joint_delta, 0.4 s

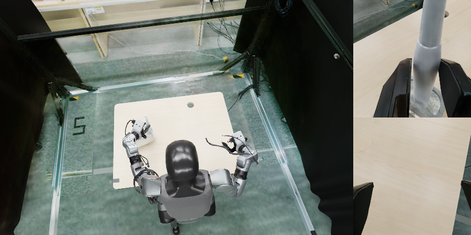R joints -7 -21 -41 -30 -15 52 80, 239 -273 211, 73 32 -60, 38 -92 -3, 82. L joints -36 24 20 11 9 29 -60, 383 180 194, 72 -55 -42, -62 -79 -4, 23. Camera -140 30 1263, 46 -2 -89, -9 -100 -2

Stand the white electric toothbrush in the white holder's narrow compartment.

L491489522770482230528486
